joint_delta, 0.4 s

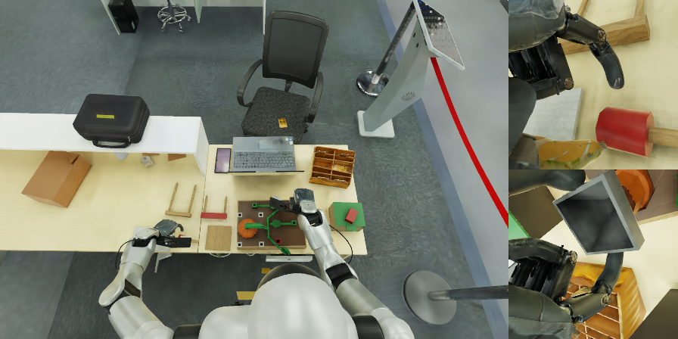R joints -42 6 18 -68 71 38 32, 500 -151 122, 4 1 -100, 100 -7 4, 54, tips 25 100 130, 18 160 138, 2 107 74, -20 110 78, -39 109 74. L joints -42 44 -51 -54 -30 -15 -24, 389 401 40, -24 -14 -96, -96 16 22, 48, tips 55 -104 119, 62 -159 129, 28 -105 68, 7 -114 72, -12 -119 68. Camera 79 48 1291, 46 -1 -89, -4 -100 -1

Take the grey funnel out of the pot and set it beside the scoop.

R500499500500500500499454t501502499i500503500m500500500r500500500 L500500500500500500500503t500500500i500500500
